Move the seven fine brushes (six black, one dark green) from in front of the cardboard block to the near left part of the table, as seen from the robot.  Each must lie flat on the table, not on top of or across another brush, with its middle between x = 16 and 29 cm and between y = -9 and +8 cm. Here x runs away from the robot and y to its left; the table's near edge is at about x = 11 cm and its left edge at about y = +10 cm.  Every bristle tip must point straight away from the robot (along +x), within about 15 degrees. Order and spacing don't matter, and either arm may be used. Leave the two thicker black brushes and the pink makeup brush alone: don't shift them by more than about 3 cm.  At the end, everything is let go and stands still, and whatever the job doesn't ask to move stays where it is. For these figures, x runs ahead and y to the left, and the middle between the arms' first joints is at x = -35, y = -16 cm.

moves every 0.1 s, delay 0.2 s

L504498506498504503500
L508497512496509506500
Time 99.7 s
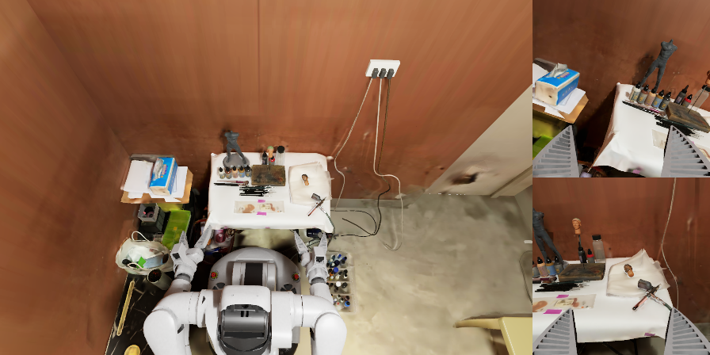C558 R553809368500538593600504498119e530764208 L427807373504536593594467509119e436766210

L516497523495515510485e447552537
L523498531493520513485e431566564
L524499535493522515483
L522498537494522515490
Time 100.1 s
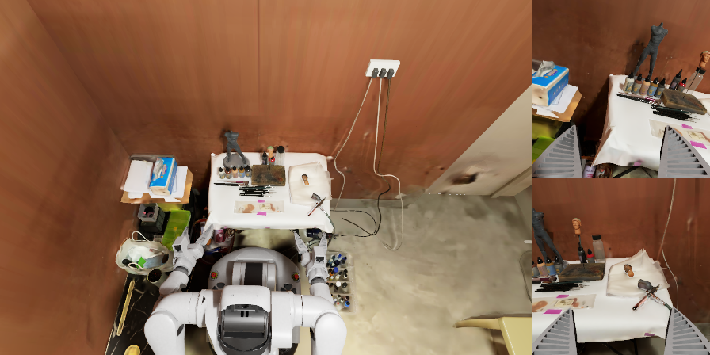C558 R553809368500538593600504498119e530764208 L431809377513545589597477497106e424777220

L521499537494522515484
L516503536493521517490e385461601
L515510537490524520485e384431612
L512513541488527524490e397414628
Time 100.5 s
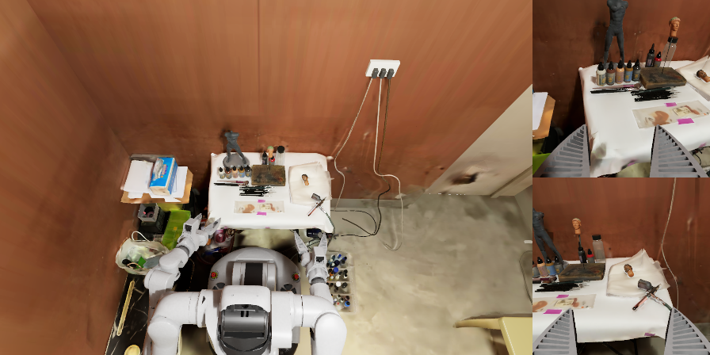C558 R553809368500538593600504498119e530764208 L442810389529554579595491472083e397791253

L505511547488527526484e420400634
L496508551490525526489e450396626
L489502555493522524484e480406609
L496498553494522521490e502419598
